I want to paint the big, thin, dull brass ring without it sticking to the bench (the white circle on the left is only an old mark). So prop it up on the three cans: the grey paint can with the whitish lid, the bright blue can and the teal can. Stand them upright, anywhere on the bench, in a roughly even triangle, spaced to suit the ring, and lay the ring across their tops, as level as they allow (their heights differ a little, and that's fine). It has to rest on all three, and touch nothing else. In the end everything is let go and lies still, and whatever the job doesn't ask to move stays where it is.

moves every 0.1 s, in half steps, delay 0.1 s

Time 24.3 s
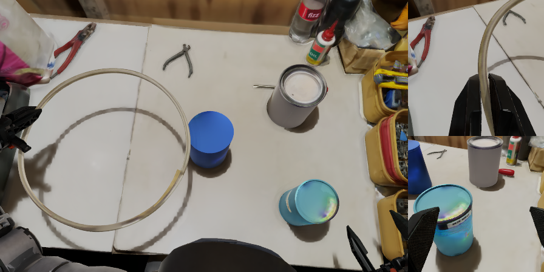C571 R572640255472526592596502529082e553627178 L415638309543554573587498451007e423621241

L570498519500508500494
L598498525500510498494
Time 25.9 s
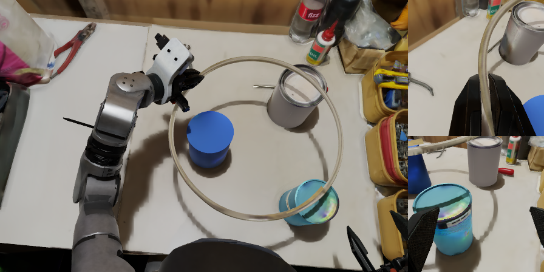C571 R572640255472527592596502529082e553627178 L500634325570553548559495420007e453627268

L574536512503504505494
L547532510505500503494
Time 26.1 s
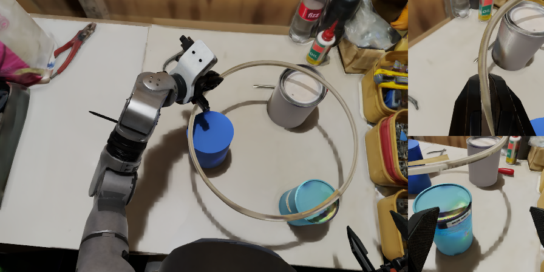C571 R572640255472527592596502529082e553627178 L507637326571554546558494418007e458627269

L525528509507500503494
L517530504
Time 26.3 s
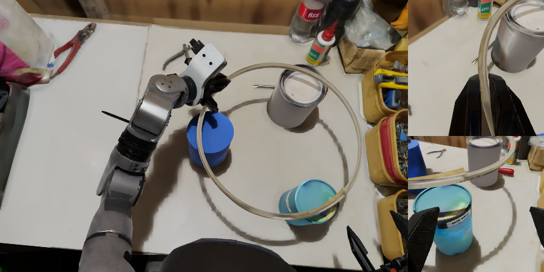C571 R572640255472527592596502529082e553627178 L511642327570554547558495419007e461629269

L511528504
L513526501
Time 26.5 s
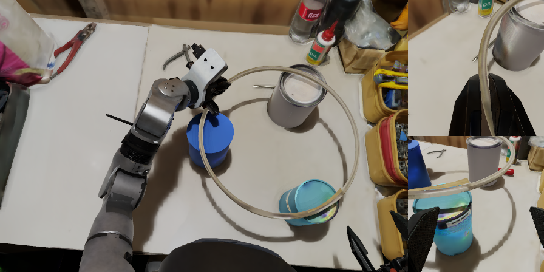C571 R572640255472527592596502529082e553627178 L512646327569555547558495419007e461630268

L513512501
L513500501
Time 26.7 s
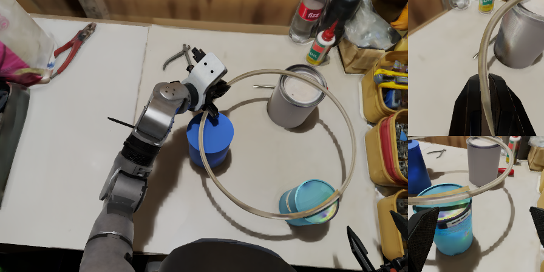C571 R572640255472527592596502529082e553627178 L512648327570554547558496419007e461631267

L510500498
L510500498
